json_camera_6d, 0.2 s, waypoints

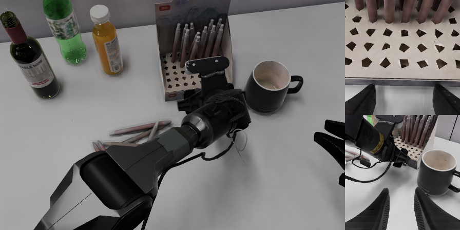R 264 31 591, -66 -39 64, 70 -61 36, 25. L 74 -44 799, -11 -17 98, 98 -15 8, 59. Camera 697, 0 -50 -87
{"right": {"position": [0.264, 0.031, 0.591], "rotation": [-0.252, -0.688, -0.680, 0.704, -0.613, 0.359], "gripper": 0.025}, "left": {"position": [0.074, -0.044, 0.799], "rotation": [-0.137, -0.973, -0.186, 0.985, -0.154, 0.079], "gripper": 0.059}}

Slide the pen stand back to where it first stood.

{"right": {"position": [0.264, 0.030, 0.591], "rotation": [-0.253, -0.688, -0.680, 0.704, -0.613, 0.358], "gripper": 0.025}, "left": {"position": [0.072, -0.043, 0.797], "rotation": [-0.141, -0.972, -0.187, 0.983, -0.160, 0.091], "gripper": 0.060}}
